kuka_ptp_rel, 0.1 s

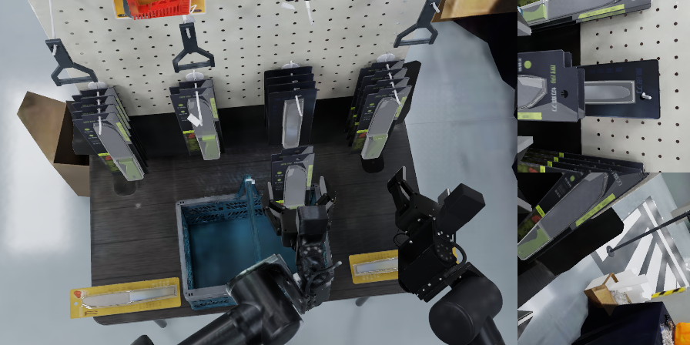R joints 6 -24 8 -119 -61 21 -53, 507 -285 294, 85 -25 -46, -43 -84 -33, 90. L joints -29 9 -65 -89 41 9 65, 531 -51 291, 97 2 -25, 2 -100 0, 91. Camera 137 57 1412, 35 -4 -94, -10 -99 0

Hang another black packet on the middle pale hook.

R: GRIP(90.9)
L: PTP_REL {A1 -0.46, A2 -0.39, A3 0.17, A4 1.26, A5 0.13, A6 -0.31, A7 -0.68}
L: GRIP(90.8)
